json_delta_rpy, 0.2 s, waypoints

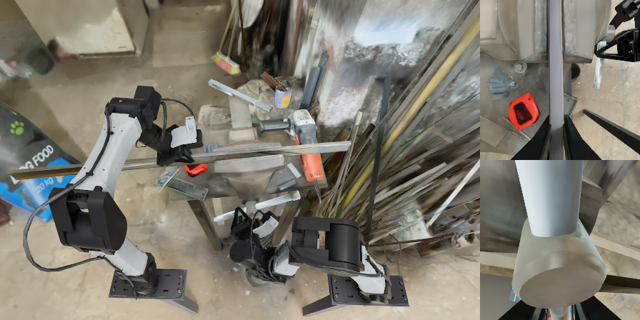R 210 52 27, 93 28 -23, -7 -48 -87, 22. L 302 198 200, 6 -54 -84, -99 -13 2, 10. Camera -120 39 892, 52 2 -86, 3 -100 -1

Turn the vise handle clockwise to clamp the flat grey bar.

{"right": {"position": {"x": -1.1, "y": 5.6, "z": 29.3}, "rotation": {"roll": 19.2, "pitch": 2.7, "yaw": -1.6}, "grip": 0.00}, "left": {"position": {"x": 0.0, "y": 0.2, "z": -0.1}, "rotation": {"roll": 0.1, "pitch": 0.0, "yaw": 0.0}, "grip": 0.00}}
